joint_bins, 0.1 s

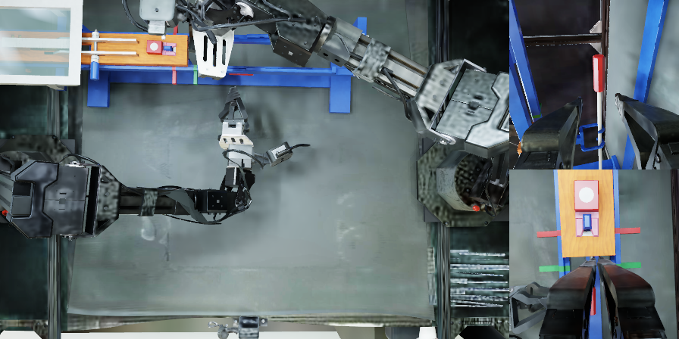R joints -28 33 -36 13 65 -26, 238 93 187, 2 50 -87, 100 -5 0, 0. L joints -5 39 6 82 84 -49, 174 25 84, 98 -6 -17, -17 -3 -98, 34. Camera 10 -13 839, 2 0 -100, 0 -100 0

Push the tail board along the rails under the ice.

128 128 129 128 128 128 0 128 128 128 128 128 128 143
